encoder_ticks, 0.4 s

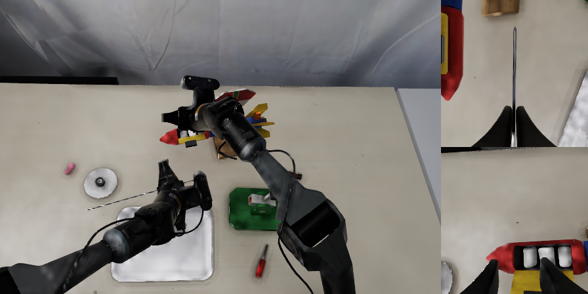R joints 34 125 -118 4 52 28, 464 38 216, 48 36 -80, 19 -93 -30, 32. L joints -50 93 -55 47 34 -8, 314 59 149, 64 -9 -76, -76 -24 -61, 2. Camera -4 -3 926, 48 -5 -88, -2 -100 4
2436,3469,707,2097,2644,2362,32,1474,3101,1424,2577,2437,1955,2

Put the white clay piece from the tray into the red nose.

2436,3469,707,2097,2644,2362,33,1342,3219,1388,2802,2498,1862,0
